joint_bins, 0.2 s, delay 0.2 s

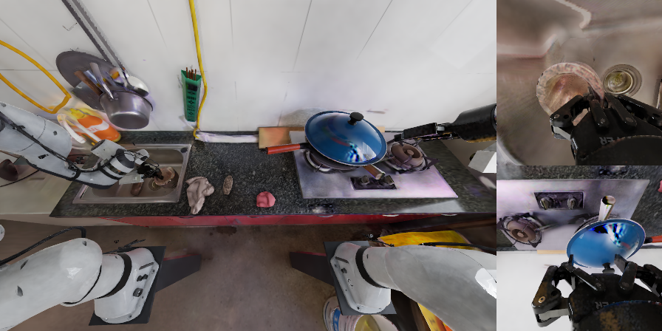R joints -6 -63 -6 -161 -2 126 -11, 345 -513 389, 46 0 -89, 0 100 1, 88. L joints 29 38 -14 -134 -22 165 38, 453 537 -94, -1 -25 -97, 1 97 -25, 18. Camera 68 -1 714, 50 -2 -87, -2 -100 1

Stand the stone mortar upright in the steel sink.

128 128 128 128 128 128 128 255 128 130 128 129 128 129 128 0
